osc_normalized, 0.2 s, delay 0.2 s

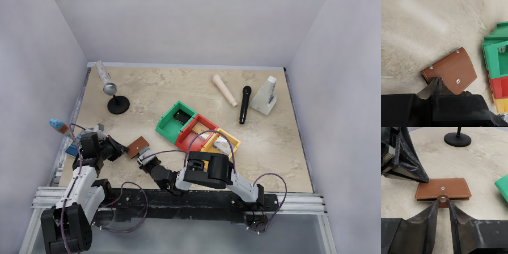R 189 177 48, 75 66 -6, 66 -75 7, 19. L 219 260 36, 70 -27 -66, 30 -72 62, 0. Camera -164 -41 950, 48 1 -88, 2 -100 1

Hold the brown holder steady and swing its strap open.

[0.008, -0.001, 0.091, 0.050, -0.021, -0.001, 0.88, 0.002, 0.001, 0.007, 0.000, -0.002, 0.001, 1.00]
